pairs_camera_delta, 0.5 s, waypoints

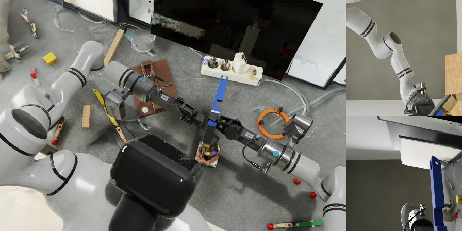R 101 8 810, -85 -49 19, 0 37 93, 12. L 62 10 804, 86 48 -19, 0 38 93, 32. Camera 1013, 0 -38 -93

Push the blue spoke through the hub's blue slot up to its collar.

R: position x=+0 y=+0 z=+0 grip=-12 | L: position x=-20 y=-10 z=+5 rotation rx=+0.2 ry=-0.3 rz=+0.3 grip=+1
